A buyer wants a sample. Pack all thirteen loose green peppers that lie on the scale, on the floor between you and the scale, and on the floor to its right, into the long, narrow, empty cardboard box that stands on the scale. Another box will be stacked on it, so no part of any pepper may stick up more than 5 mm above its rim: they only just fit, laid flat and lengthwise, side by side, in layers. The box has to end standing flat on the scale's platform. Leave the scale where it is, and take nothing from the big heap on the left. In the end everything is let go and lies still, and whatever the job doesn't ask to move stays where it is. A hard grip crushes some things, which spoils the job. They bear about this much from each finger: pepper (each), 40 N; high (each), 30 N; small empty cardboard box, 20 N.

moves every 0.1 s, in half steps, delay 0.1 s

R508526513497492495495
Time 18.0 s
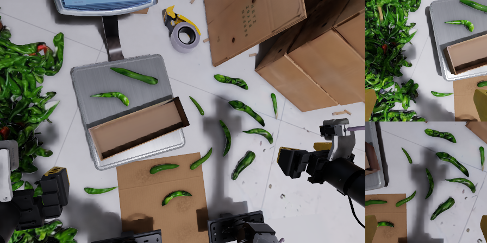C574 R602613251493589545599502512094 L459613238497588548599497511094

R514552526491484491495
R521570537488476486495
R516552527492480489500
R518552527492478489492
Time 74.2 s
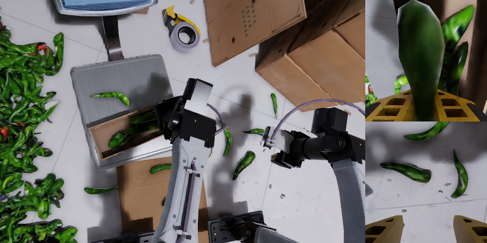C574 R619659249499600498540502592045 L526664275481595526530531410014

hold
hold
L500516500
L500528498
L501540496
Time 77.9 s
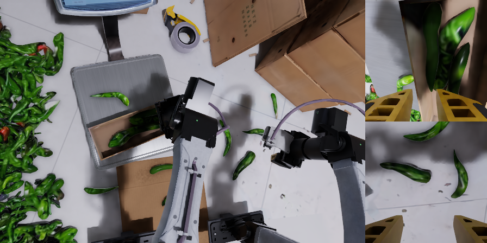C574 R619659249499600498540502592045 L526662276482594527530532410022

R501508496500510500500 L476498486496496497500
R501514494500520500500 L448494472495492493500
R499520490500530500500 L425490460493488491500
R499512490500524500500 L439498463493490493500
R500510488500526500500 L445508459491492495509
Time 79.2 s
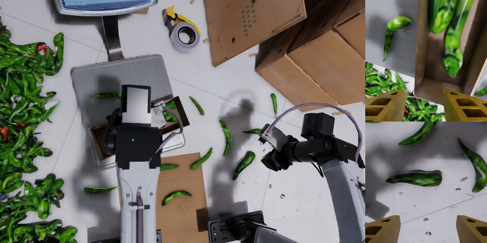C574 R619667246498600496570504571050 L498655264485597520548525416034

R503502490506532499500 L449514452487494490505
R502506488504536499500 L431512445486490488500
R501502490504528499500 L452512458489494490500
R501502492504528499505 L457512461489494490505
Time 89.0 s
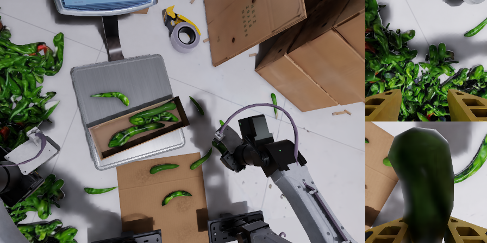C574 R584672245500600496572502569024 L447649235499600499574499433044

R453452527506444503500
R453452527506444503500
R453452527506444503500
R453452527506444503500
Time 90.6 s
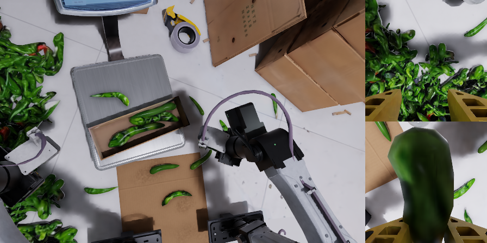C574 R573661250500600499531501595024 L447649235499600499574499433044

hold
R471498506504492503500
R439498513507484505500
R418498518509478505500
R441506515506484503500
R443510516506486503500
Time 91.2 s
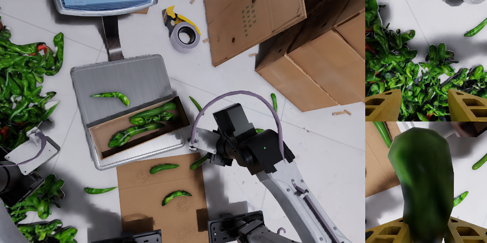C574 R564660252498600503521498598024 L447649235499600499574499433044

R435508519508484503500
R418506524512478504500
R443508516508484501500
R445508518508484501500
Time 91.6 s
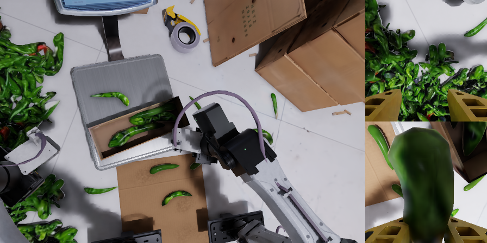C574 R552660254495600507510494599024 L447649235499600499574499433044

R438506523510482499500
R419506526512478500500
R445508518510484498500
R446510520510484498500
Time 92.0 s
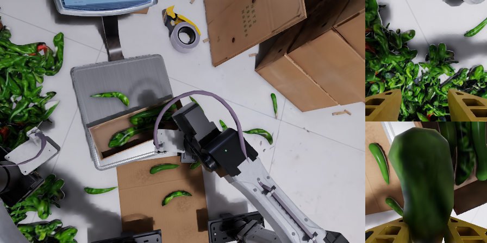C574 R540660256492599511499489599024 L447649235499600499574499433044

R442508526512482498500
R423508531514478498500
R446510520511484496500
R446510522513484496500
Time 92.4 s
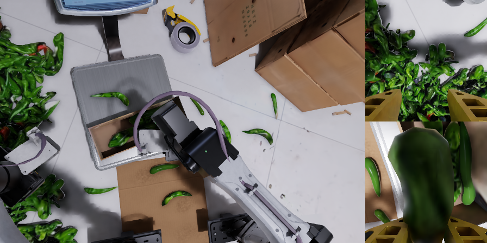C574 R529660258489598515489484598024 L447649235499600499574499433044

R437508527515482496500
R423508531517478496500
R444514522513484496500
R446518522513484494500
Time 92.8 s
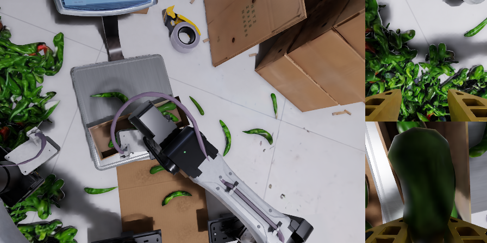C574 R517659261486597520478478595024 L447649235499600499574499433044

R439518527515480494500
R429520528517478494500
R451548519513484494500
R475570517509492493500
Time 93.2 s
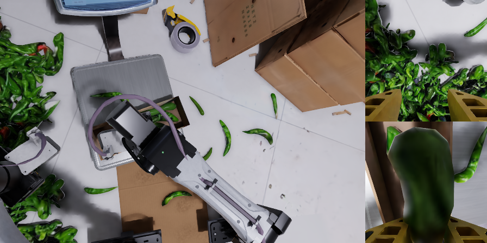C574 R506660263483596524468471590024 L447649235499600499574499433044

R500580512503500492500
R518592503498502488500
R521592497496502485500
R521584497496502487500
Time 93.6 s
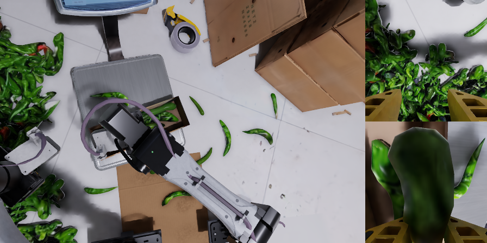C574 R502667265480594528466467588024 L447649235499600499574499433044

R520572499496502489500
R521566497496502489500
R521560497496502489500
R521560497496504489500
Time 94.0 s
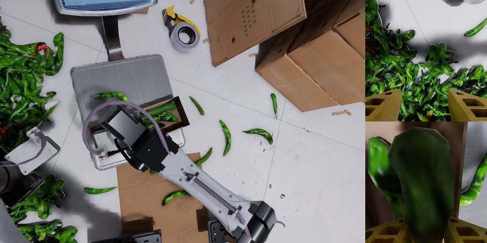C574 R502672265481594528465467588024 L447649235499600499574499433044

R521552497498504490514
R521548497498504490508
R521544497496504489500
R521542497498504490500
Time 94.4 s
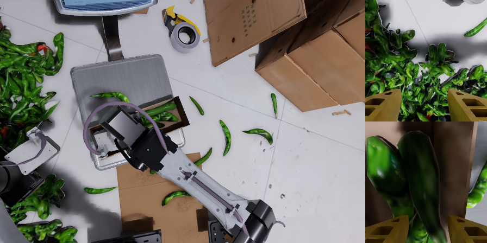C574 R502674265481594528465467588034 L447649235499600499574499433044

R521542497498504490500
R521542497498504490500
R516534498497502491500
R508500503
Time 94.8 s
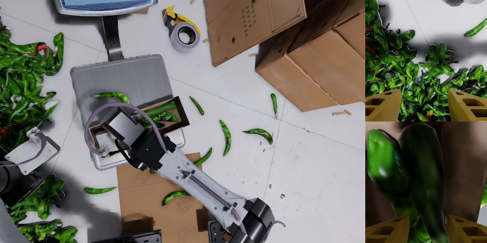C574 R504677265484595527465469588033 L447649235499600499574499433044

R499464506
R497410510
R485366516505502507500
R481386519508502511500
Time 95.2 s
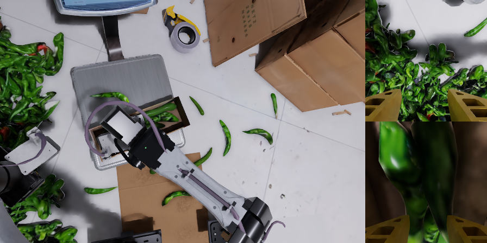C574 R506674263491597523463475590033 L447649235499600499574499433044

R481428519508502511500
R493466509505502507500
R493472509503502507500
R493472509505502507500
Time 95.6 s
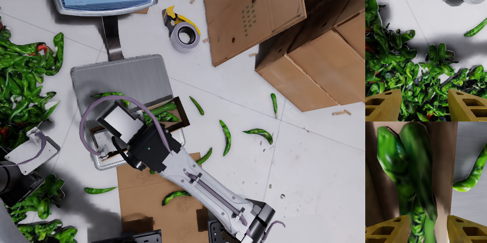C574 R505665265488596525463473589033 L447649235499600499574499433044

R493472509505502507500
R495476507503502507500
R495480505
R497486504
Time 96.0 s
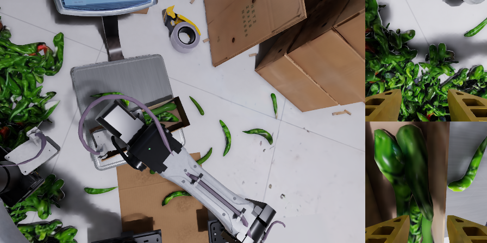C574 R504664265487596526464471589033 L447649235499600499574499433044

R500490502
R500492500
R500492500
R500492500
R500492500
R500494500
R500494500
R500494500
R500494500
R500494500
R500494500
R500496500
R500496500
R500496500
R500496500
R500496500
hold
